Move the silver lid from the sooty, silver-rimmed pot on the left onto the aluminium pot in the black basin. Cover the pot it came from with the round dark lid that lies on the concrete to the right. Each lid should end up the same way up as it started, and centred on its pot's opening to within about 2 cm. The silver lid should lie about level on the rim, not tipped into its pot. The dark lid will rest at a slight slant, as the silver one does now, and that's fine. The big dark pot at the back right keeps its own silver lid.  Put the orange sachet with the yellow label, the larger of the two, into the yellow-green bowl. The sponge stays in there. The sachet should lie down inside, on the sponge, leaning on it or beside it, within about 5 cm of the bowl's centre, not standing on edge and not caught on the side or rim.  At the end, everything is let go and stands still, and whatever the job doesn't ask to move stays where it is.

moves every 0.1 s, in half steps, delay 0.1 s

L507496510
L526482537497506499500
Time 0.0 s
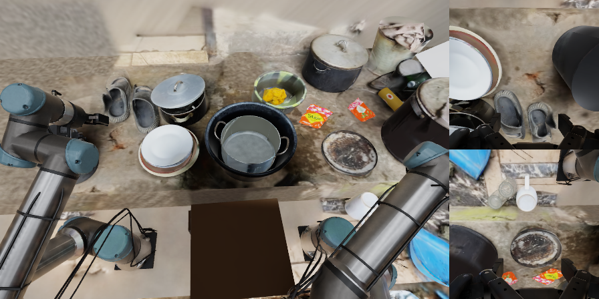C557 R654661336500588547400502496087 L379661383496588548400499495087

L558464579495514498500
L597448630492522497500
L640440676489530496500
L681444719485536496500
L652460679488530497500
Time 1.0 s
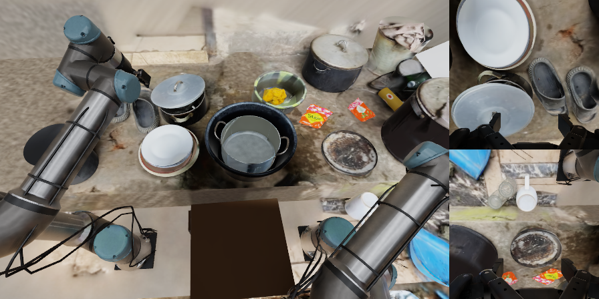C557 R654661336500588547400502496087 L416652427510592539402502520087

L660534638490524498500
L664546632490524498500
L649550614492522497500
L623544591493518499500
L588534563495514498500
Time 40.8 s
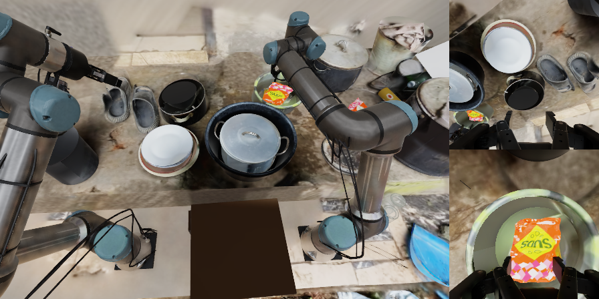C557 R571691473502600503409501542066 L411618392527582551411500546055

R497494499
R497496499
hold
hold
hold
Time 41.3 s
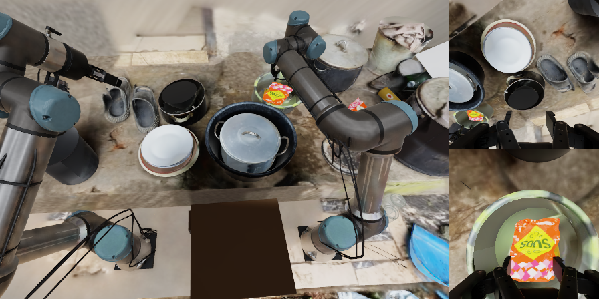C557 R570690472502600503409501541066 L411618392527582551411500546055

hold
R503500497
R506498489502500499500
R513494476505500498500
R521490460509498496500
R528486441515498493500
R538484423518498492500
R548486403521496488500
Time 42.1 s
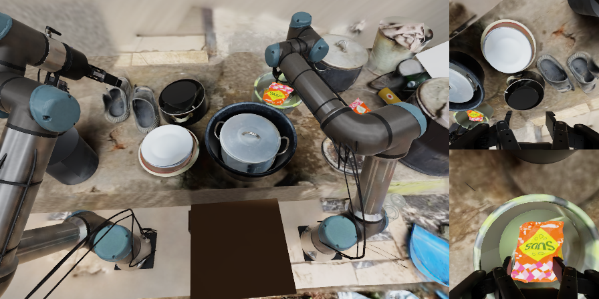C557 R572689468504600506409501541066 L411618392527582551411500546055

R559492388525496487500
R569500372528496485500
R578510359531496486500
R587522348533496485500
R594534340533498485500
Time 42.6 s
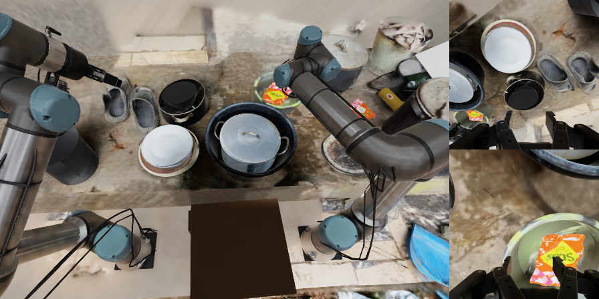C557 R581687451510597520408501539066 L411618392527582551411500546055

R601548335534498487500
R605562335534498487500
R607572339534500487500
R607582345532500488500
R604588356530500489500
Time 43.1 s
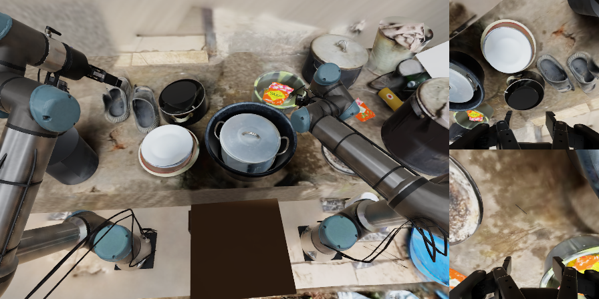C557 R596694427516592537407501538066 L411618392527582551411500546055

R597590370528500489500
R588586385524502491500
R577580403521502493500
R562568423517502494500
R545552444512500497500
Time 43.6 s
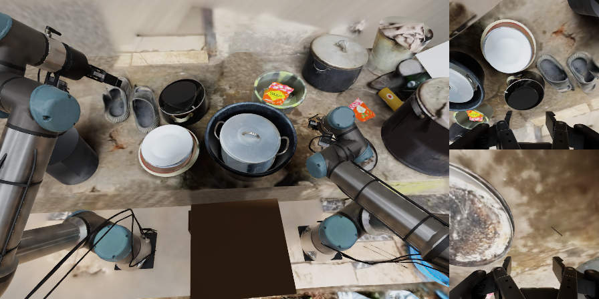C557 R610706408521584549408501538066 L411618392527582551411500546055

R528536465508500498500
R517522479
R508512490
R504508494
R503506497
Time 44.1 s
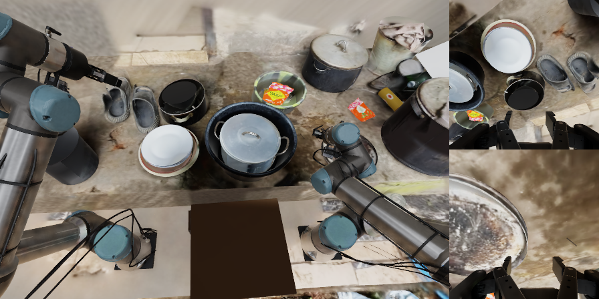C557 R614711402522582553408500539066 L411618392527582551411500546055

R501504497
hold
hold
hold
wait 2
R506508499500500500474
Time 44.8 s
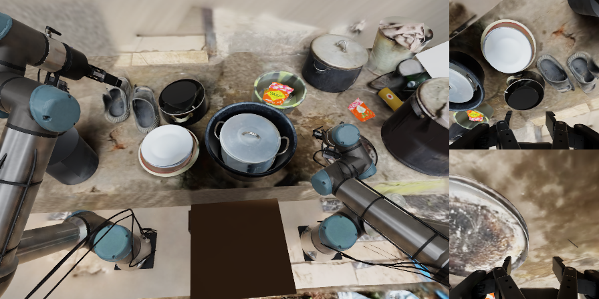C557 R615711402522582553408500538066 L411618392527582551411500546055

R513516499500500500474
R511528499500500500474
R511538499
R506544499500500500486
R504546500
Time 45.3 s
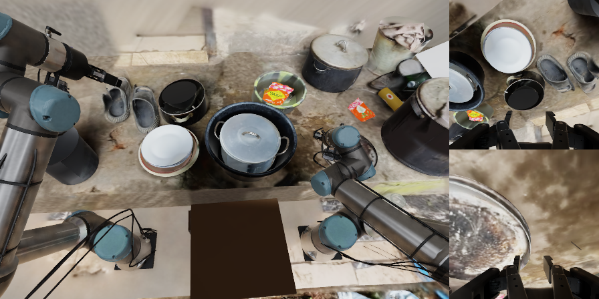C557 R616714402522582553408500538040 L411618392527582551411500546055

R502542499
R502536499
R502528499
R502522499
R500516500500500500460
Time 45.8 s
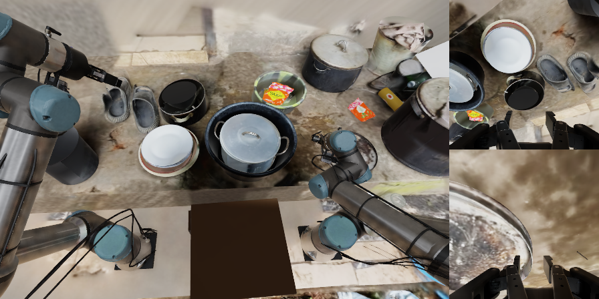C557 R616720402522582553408500538040 L411618392527582551411500546055

R500510500500500500460
R500506500500500500460
hold
R500502500498500501472
R500502500498500501488
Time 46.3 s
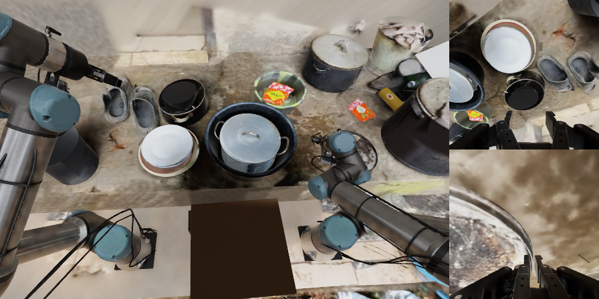C557 R616721402522582553408500538008 L411618392527582551411500546055

R500502500497500499495
R500500500499500498495
R502500499499500498495
hold
hold
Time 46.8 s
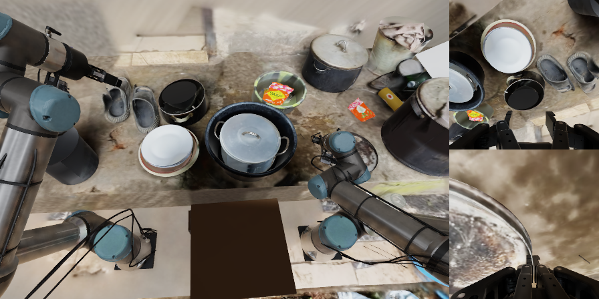C557 R616721402522582553408500538005 L411618392527582551411500546055

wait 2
R500488500
R499476498
R497464497
R495454498
R495450498
R495448498
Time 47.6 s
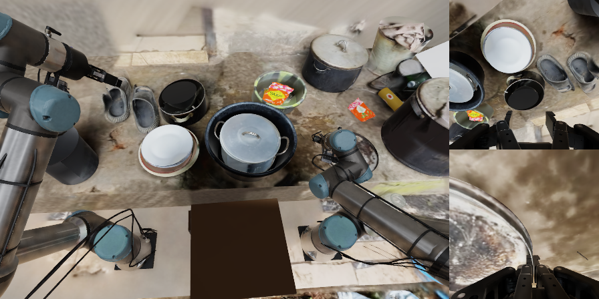C557 R616718401523582553408501538005 L411618392527582551411500546055

R495446498
R496458500
R497458497
R498458495
R498454492
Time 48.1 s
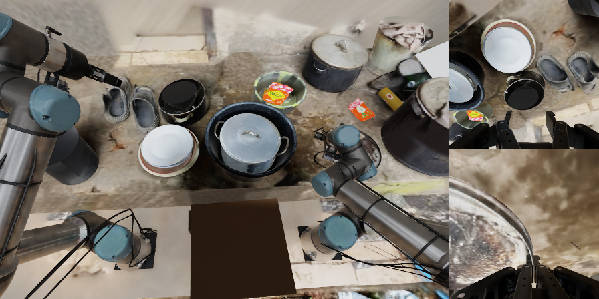C557 R615712401523582553408501538005 L411618392527582551411500546055

R500452491
R501450488
R501448488
R501448488
R500454491
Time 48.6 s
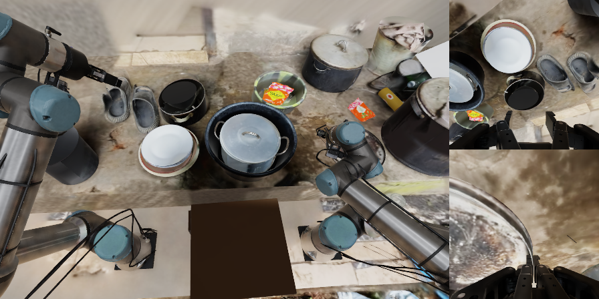C557 R616705399523582553408501538005 L411618392527582551411500546055

R499466494
R498476496
R499486498
R500490500
R500494500
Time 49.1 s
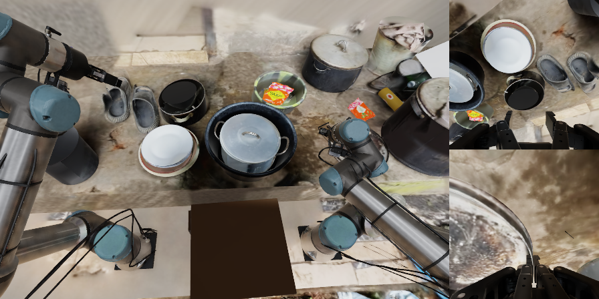C557 R616701398523582553408501538005 L411618392527582551411500546055

R499494503
R499496503
hold
hold
hold
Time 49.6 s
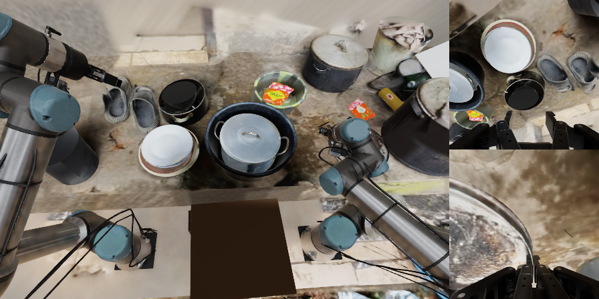C557 R616700398522582553408500538005 L411618392527582551411500546055

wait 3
R496498502
R479486512498494501495
R455470527494486501495
R420452545491474500495
R382432565487464500495
R346416581484452499495
R309402596482442499495
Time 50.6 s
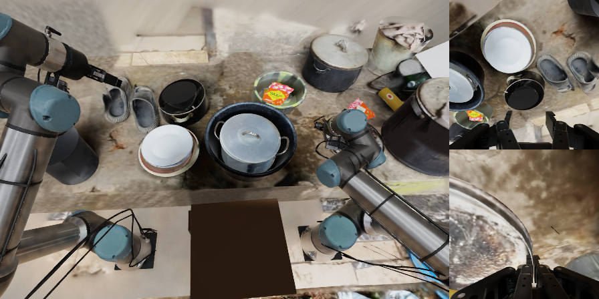C557 R607694403518583552405501530005 L411618392527582551411500546055

R274394607481434498495
R316416584487446500495
R291416587486440498495
R263416588485434500495
R306434571488446499495
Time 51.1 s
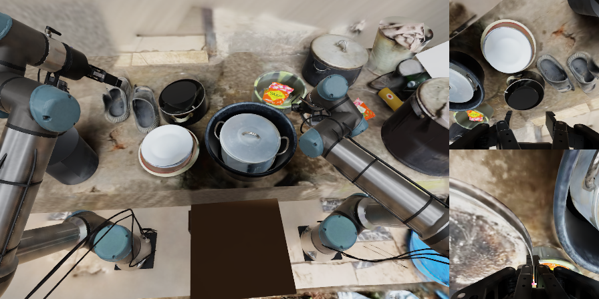C557 R578680418503588548400503500005 L411618392527582551411500546055

R270432574487438500495
R237432574487430500495
R284448557489442501495
R248450556489434501495
R222456550490426502495
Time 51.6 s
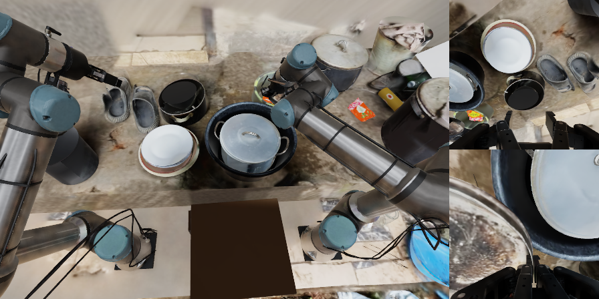C557 R543670430489591541405503468005 L411618392527582551411500546055

R272468536492440502495
R243472529491432504495
R224480521491428504495
R279486511493442503495
R257494501494436505495
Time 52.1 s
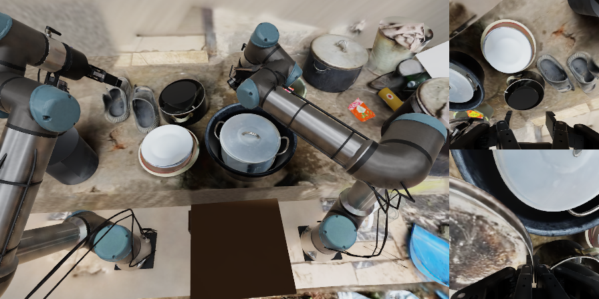C557 R506665436475592530422499437005 L411618392527582551411500546055

R247504490496434506495
R231512480496428506495
R286512479496444506495
R293518469496444506495
R305522464497446508495
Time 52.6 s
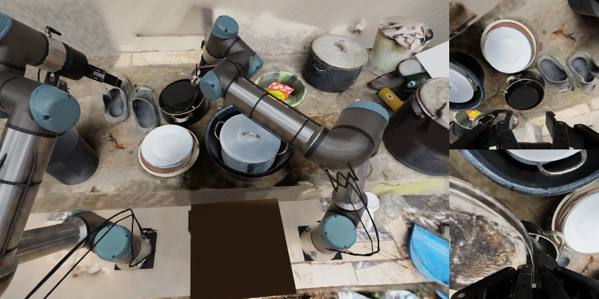C557 R469665435464592518447496415005 L411618392527582551411500546055

R311526457497448508495
R326526456499450507495
R356524458499458507495
R392520466500468504495
R431514474499480503495
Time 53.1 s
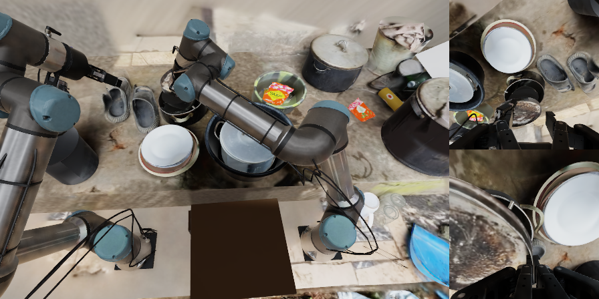C557 R442669430458590507471493405005 L411618392527582551411500546055

R459508483498488501495
R480504489498494501495
R490502492
R495500494
R496500495
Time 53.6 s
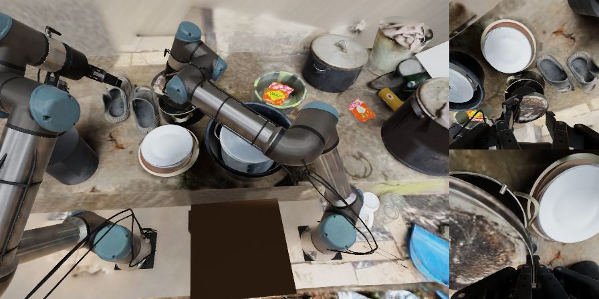C557 R436670428456590503477493403005 L411618392527582551411500546055

R498500496
hold
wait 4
R502512504
R502524505
R503530507
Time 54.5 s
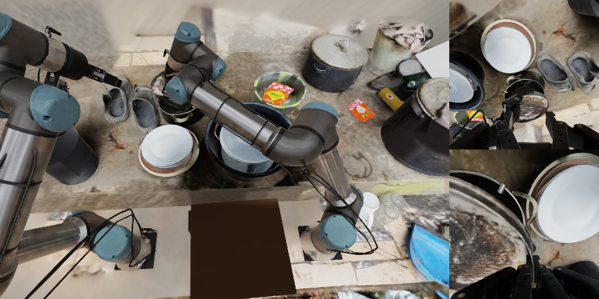C557 R436671428457590503478492403005 L411618392527582551411500546055

R503530507
R503528507
R502524505
R502522504
R502518504
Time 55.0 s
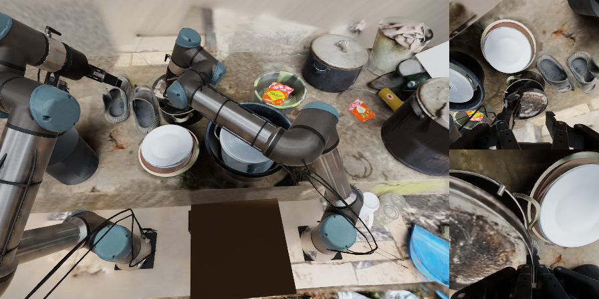C557 R436676428457590503478492403005 L411618392527582551411500546055

R503514503
R503508503501500502540
R503504503501500502540
R503502503500500500540
R503500503500500500540
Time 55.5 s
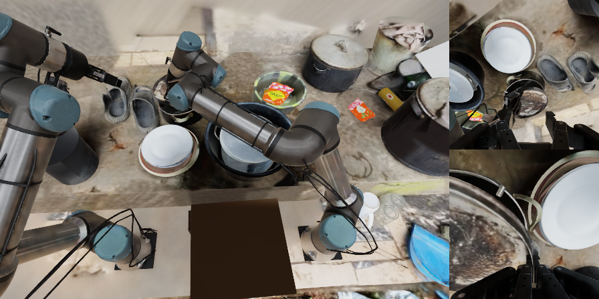C557 R436678428456590503478492403010 L411618392527582551411500546055

R502498504500500500535
R502498504500500500520
R501496502500502500506
R501498502500502500505
hold
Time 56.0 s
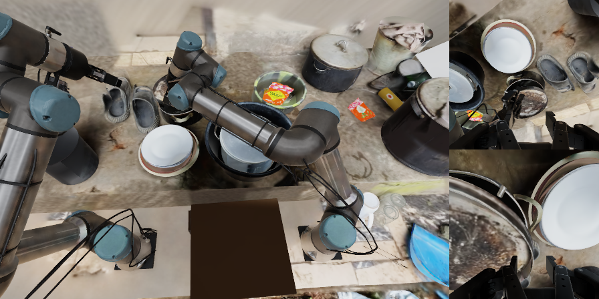C557 R436678428456590503478492403049 L411618392527582551411500546055

hold
hold
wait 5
R502488499
R504476498
R504464498
